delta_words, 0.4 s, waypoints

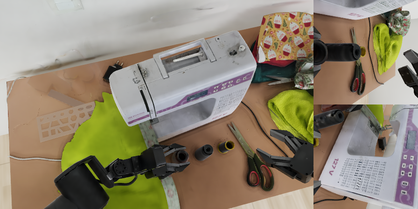R 296 632 98, -65 50 57, 65 0 76, 60. L 76 717 71, 87 45 21, 24 0 -97, 38. Camera 808, 0 95 31, 100 0 0

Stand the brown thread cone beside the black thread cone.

R left 2 up 1 away 1 tipaway 0 close 1 L right 1 down 2 near 1 tipaway 0 close 38
